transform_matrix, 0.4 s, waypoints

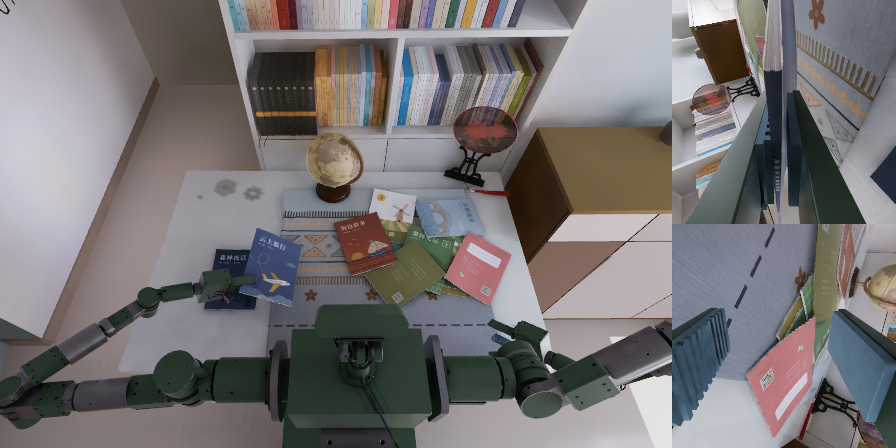R 175 -416 95, 63 56 -54, 40 36 84, 56. L 326 301 135, 35 -86 -37, 7 42 -91, 5. Camera -191 36 1191, 56 1 -83, 0 -100 -1
right matrix: -0.668 0.396 0.630 0.175 0.744 0.363 0.561 -0.416 -0.006 0.844 -0.537 0.095; gripper: 0.056
left matrix: -0.934 0.070 0.351 0.326 -0.292 0.417 -0.861 0.301 -0.207 -0.906 -0.369 0.135; gripper: 0.005

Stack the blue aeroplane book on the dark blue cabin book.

right matrix: -0.668 0.397 0.630 0.174 0.744 0.363 0.561 -0.416 -0.006 0.843 -0.538 0.094; gripper: 0.054
left matrix: -0.903 0.019 0.430 0.331 -0.385 0.408 -0.828 0.417 -0.191 -0.913 -0.361 0.119; gripper: 0.000
